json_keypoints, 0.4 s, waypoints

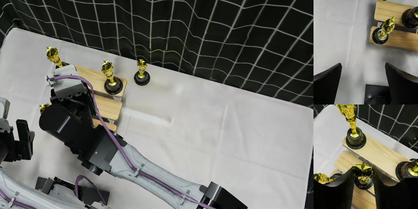R 256 242 210, 78 47 -42, 51 -86 -2, 28. L 129 353 208, 74 7 -67, 11 -99 2, 70. Camera 55 -5 1057, 24 5 -97, 21 -98 0
{"right": {"points": [162.6, 186.4, 261.3, 243.7, 262.8, 210.7, 267.9, 221.8, 210.0]}, "left": {"points": [39.6, 344.8, 288.3, 133.4, 307.7, 209.1, 123.7, 397.6, 207.1]}}

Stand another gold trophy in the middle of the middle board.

{"right": {"points": [172.4, 184.3, 253.5, 260.3, 248.4, 202.1, 270.6, 231.2, 202.1]}, "left": {"points": [40.3, 344.8, 288.5, 133.8, 307.7, 209.0, 124.4, 397.3, 207.2]}}
